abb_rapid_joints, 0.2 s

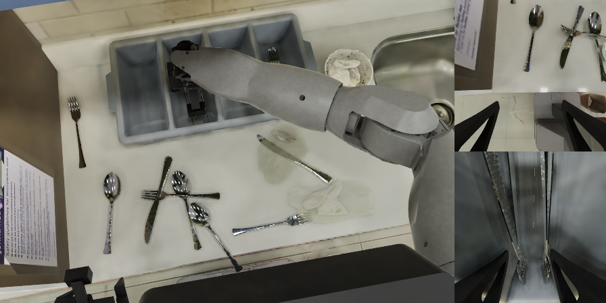R joints -60 -17 84 70 54 29 65, 664 48 56, 28 0 -96, -1 100 -1, 61. L joints -59 -8 20 -145 -10 48 28, 186 303 110, 57 -1 -82, 1 -100 1, 89. Camera 177 33 991, 29 -5 -96, -16 -99 0
T_ROB_R: MoveAbsJ [-59.5,-17.2,83.8,70.1,54.1,28.8,65.0], vmax, fine, tool0;
T_ROB_R: g_MoveTo 61.4;
T_ROB_L: MoveAbsJ [-59.0,-8.3,19.5,-145.1,-10.2,48.3,28.3], vmax, fine, tool0;
T_ROB_L: g_MoveTo 89.4;

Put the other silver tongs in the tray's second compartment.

T_ROB_R: MoveAbsJ [-59.7,-17.4,83.6,70.3,53.9,28.9,65.1], vmax, fine, tool0;
T_ROB_R: g_MoveTo 62.3;
